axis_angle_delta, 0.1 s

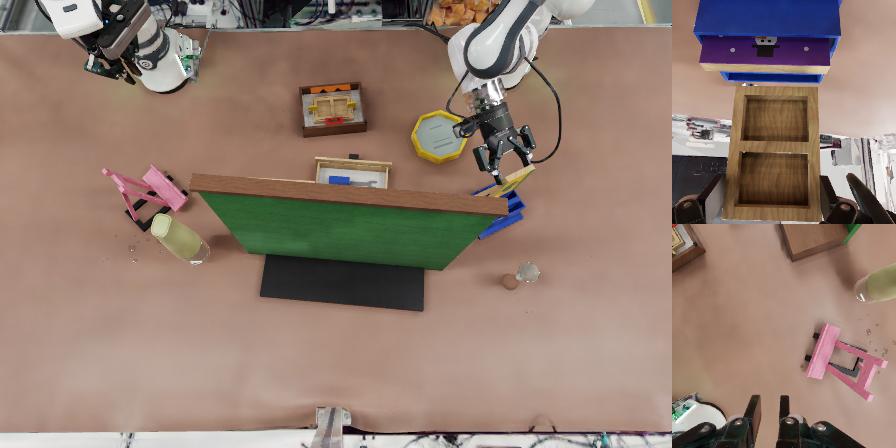R 306 -402 381, 0 0 -100, 92 -39 0, 17. L 445 442 182, 81 39 -43, -44 90 -2, 75. Camera 870 30 1042, -34 -1 -94, 0 100 -2

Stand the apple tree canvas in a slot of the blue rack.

right position: 0.0 0.0 0.0; rotation: -0.99 -0.14 0.09 0.1; gripper: 1.7
left position: 1.2 -0.4 -1.9; rotation: 0.69 -0.50 -0.52 1.2; gripper: 3.5
